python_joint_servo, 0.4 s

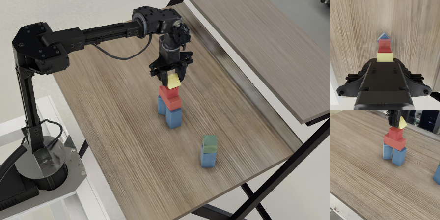R joints 4 8 4 0 78 -85, 324 23 147, 0 -1 -100, 100 -2 0, 29. Camera -14 -598 870, 30 57 -76, 89 -45 1
arm.servo_j([0.069, 0.140, 0.075, -0.002, 1.360, -1.491])
arm.gripper.move(0.029)

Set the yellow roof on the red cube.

arm.servo_j([0.078, 0.156, 0.094, 0.016, 1.336, -1.507])
arm.gripper.move(0.000)
